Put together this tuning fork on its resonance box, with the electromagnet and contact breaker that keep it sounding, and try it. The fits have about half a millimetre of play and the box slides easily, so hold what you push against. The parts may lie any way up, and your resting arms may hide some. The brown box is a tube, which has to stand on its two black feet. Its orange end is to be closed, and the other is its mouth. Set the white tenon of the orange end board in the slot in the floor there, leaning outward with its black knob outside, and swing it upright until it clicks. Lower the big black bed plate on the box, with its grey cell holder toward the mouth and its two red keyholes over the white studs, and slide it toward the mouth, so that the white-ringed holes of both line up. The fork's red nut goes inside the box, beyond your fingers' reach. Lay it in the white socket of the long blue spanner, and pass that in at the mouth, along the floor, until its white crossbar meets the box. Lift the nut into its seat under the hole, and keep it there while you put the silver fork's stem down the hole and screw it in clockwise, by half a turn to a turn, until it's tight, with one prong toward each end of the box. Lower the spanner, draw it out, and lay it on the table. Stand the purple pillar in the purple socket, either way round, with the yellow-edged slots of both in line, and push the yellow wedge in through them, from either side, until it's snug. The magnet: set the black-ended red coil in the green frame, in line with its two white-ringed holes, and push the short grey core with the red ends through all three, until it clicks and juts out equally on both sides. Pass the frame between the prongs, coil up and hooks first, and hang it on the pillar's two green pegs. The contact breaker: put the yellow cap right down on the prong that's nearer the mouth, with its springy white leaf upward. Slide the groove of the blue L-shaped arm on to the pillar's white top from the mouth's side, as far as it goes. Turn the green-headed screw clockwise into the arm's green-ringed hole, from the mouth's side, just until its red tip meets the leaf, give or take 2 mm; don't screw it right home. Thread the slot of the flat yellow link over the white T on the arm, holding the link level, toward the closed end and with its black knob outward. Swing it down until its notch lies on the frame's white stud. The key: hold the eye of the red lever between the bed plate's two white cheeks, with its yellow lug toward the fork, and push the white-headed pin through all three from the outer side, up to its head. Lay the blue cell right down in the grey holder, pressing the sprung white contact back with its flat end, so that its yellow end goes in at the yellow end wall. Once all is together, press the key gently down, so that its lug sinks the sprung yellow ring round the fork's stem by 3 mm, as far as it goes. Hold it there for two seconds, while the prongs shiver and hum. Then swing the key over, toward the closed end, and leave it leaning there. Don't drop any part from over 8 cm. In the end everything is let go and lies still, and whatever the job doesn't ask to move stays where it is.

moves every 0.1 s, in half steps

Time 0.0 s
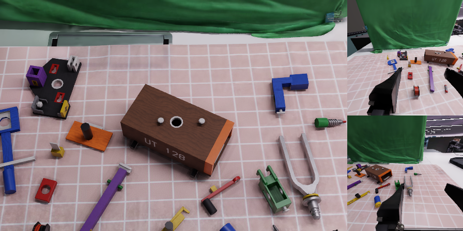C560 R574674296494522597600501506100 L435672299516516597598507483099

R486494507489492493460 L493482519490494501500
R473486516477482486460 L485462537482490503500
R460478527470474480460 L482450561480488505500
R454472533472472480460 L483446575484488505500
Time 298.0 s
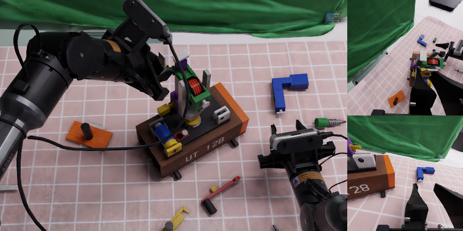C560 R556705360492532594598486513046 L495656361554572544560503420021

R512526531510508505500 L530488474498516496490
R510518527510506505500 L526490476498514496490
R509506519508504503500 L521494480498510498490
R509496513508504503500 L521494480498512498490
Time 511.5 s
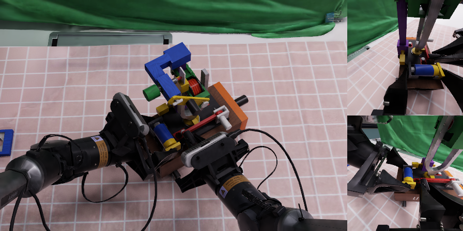C560 R508694346456540580585491551015 L494693348574550545551502414071

R498506498
R500506498
R500506500
R500506500
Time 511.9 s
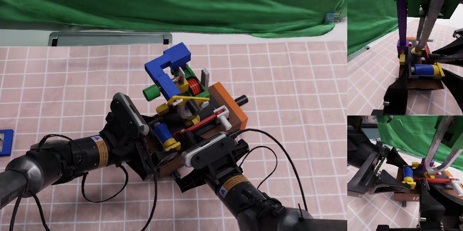C560 R508694346456540580585491551015 L494693348574550545552502414071

R498506498
R498506498
R498506498
R500506498
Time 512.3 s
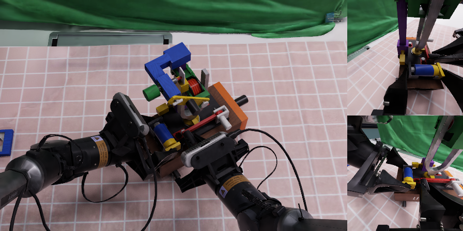C560 R508694346456540580585491551015 L494693348574550545552502414071

R500506498
R500506500
R500506498
R498506498
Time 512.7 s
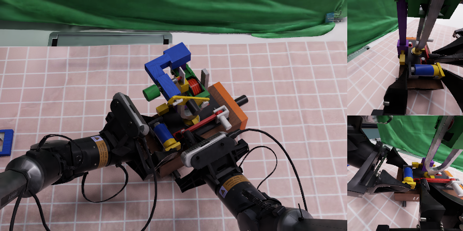C560 R508694346456540580585491551015 L494693348574550546552502414071

R498506498
R500506498
R500506500
R500506498
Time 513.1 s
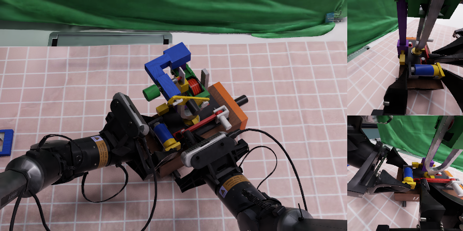C560 R508694346456540580585491551015 L494693348574550546552502414071

R500506498
R500506498
R500506498
R500506498
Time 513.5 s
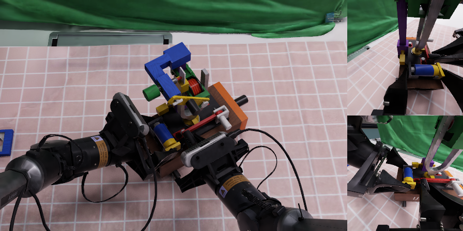C560 R508694346456540580585491551015 L494693348574550546552502414071

R500506498
R498506498
R498506498
R500506498
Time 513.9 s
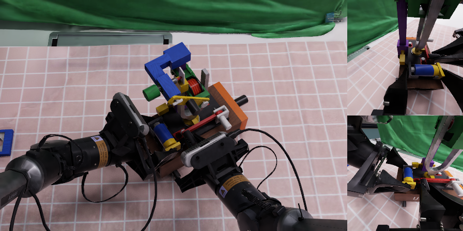C560 R508694346456540580585491551015 L494693348574550546552502414071

R500506498
R500506498
R500506498
R500506498
R500506498
R500506498
R500506498
R500506498
R500506498
R500506498
R500506498
R500506498
R500506498
R500506498
R500506498
R500506498
R500506498
R500506498
R498506498
R498506498
R498506498
R500506498
R500506498
R500506498
R500506498
R500506498
R500506498
R500506498
R500506498
R500506498
R498506498
R498506496
R500506498
R500506498
R500506498
R500506498
R500506498
R500506498
R500500498497500508507
R500494498495500518500
R500488498494498527500
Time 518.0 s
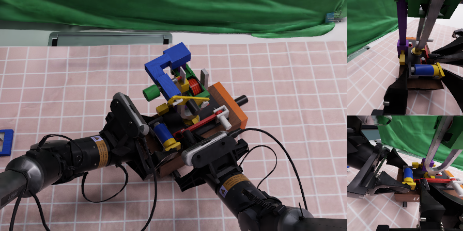C560 R507693346454539580585495552015 L494693348574550546552502414071

R502486496494500527500
R504482496494500529500
R504478496496502532500
R506474496497502538500
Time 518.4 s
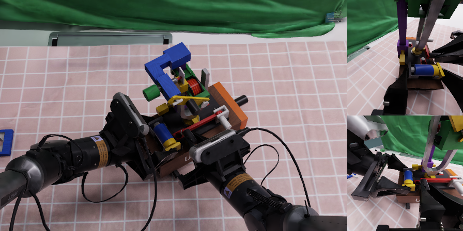C560 R507692346449536579585507552015 L494693348574550546552502414071

R504478496498502530500
R506476498498502530500
R506472498496502534500
R508470497497504538500
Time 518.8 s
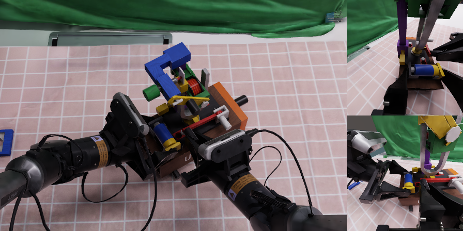C560 R508690346446530578584518551015 L494693348574550546552502414071

R508468499495504538500
R508468499493504539500
R510466499491504539500
R510470499492504533500
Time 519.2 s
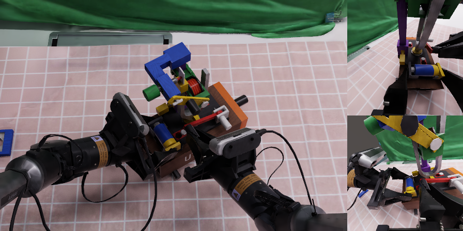C560 R508688346443524578581533549015 L494693348574550546552502414071

R510470501492502533500
R512468501490502533500
R514466501489502535500
R514468501488502531500
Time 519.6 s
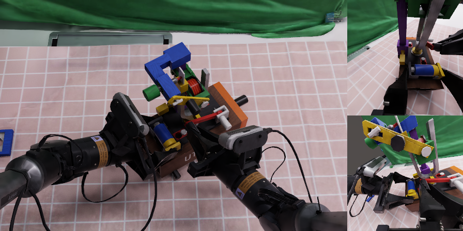C560 R509686347440521577576545547015 L494693348574550546552502414071

R514468503486502531500
R516468503486502531500
R518468505484504533500
R516470505486504529500
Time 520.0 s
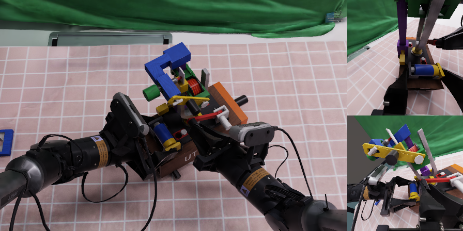C560 R510684347438519576570557543015 L494693348574550546552502414071

R518470505486504529500
R519470507486502531500
R521470507484502533500
R521472507486502529500
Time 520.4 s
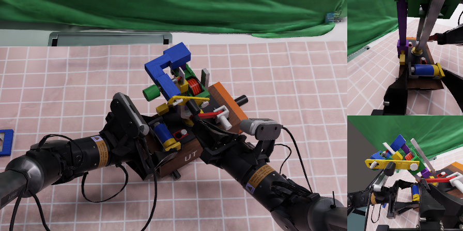C560 R511681348436517575563567539015 L494693348574550546552502414071

R521472507484504529500
R521472509484506529500
R523472508482506531500
R521476507486506527500
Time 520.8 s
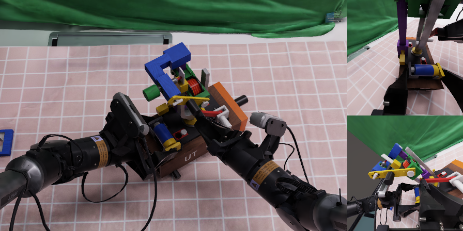C560 R512679349435515574555577533015 L494693348574550546552502414071

R523476508484508529500
R525476508482512531500
R527476510480514534500
R527478510480516534500
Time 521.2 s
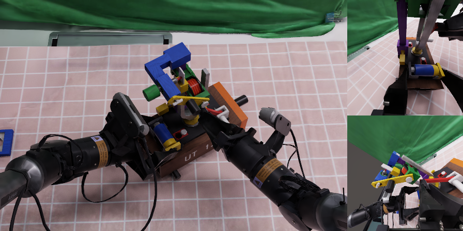C560 R514678350436513576547585525015 L494693348574550546552502414071

R529478510481518536500
R529480510483520535500
R531482510483520535500
R531484508483520535500
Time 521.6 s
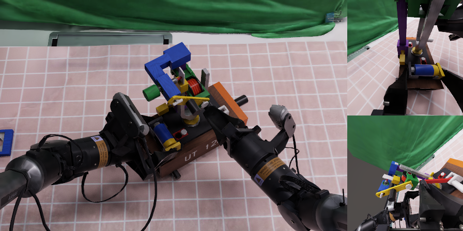C560 R516676352441510580536592515015 L494693348574550545552502414071

R531486508481520538500
R531488510481520538500
R529490510481520538500
R529492510481520538500
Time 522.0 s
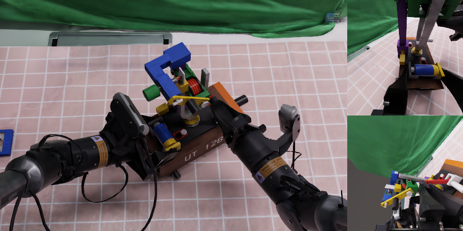C560 R519674354447508584524597506015 L494693348574550545552502414071

R527494508481518538500
R527496508481518536500
R525496508481518536500
R518498505486514527500
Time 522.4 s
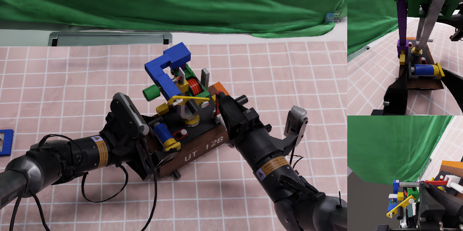C560 R522674356454507588509600497015 L494693348574550545552502414071

R518498505486514527500
R521500507486514529500
R523500508484516533500
R523500508484518533500
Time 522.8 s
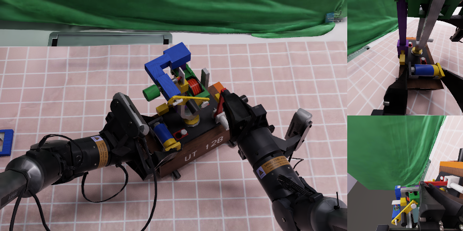C560 R525674357459507591496600491015 L494693348574550545552502414071

R523502508484518533500
R523502508484518533500
R516500505490512525500
R514502505488512525500
